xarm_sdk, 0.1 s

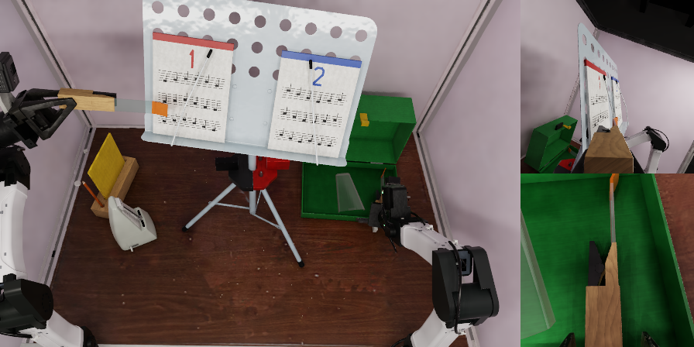R 419 -385 38, 60 -11 -80, -16 -99 1, 47. L 342 313 598, 30 -91 27, -92 -20 34, 26. Camera -123 -12 1113, 53 0 -85, 1 -100 1
right.set_servo_cartesian([418.5, -385.4, 38.0, 179.0, -37.3, -8.6])
right.set_gripper_position(423)
left.set_servo_cartesian([341.8, 313.2, 597.8, 51.8, -64.0, 53.5])
left.set_gripper_position(231)

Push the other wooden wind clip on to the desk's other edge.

right.set_servo_cartesian([442.7, -385.5, 32.2, 180.7, -40.1, -8.8])
right.set_gripper_position(432)
left.set_servo_cartesian([360.4, 321.4, 592.5, 55.0, -58.6, 51.7])
left.set_gripper_position(0)
